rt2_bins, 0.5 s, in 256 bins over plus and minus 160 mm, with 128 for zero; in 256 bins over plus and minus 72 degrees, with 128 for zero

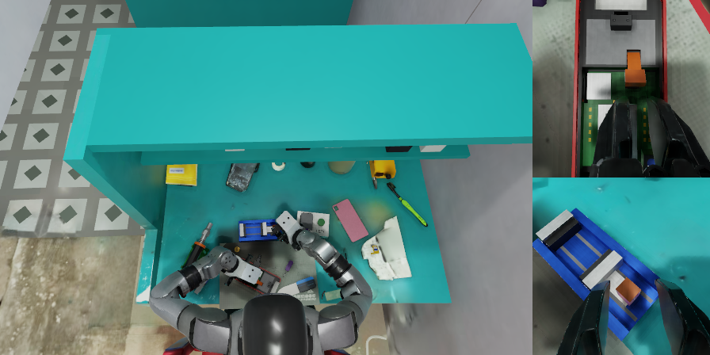R 313 -32 70, 51 54 -67, 72 -69 -2, 32. L 154 58 27, -27 -46 -85, -87 49 1, 13. Camera 9 27 1188, 39 -2 -92, -3 -100 1

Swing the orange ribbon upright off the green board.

0 128 128 128 128 128 128 156 122 116 134 125 129 129 242
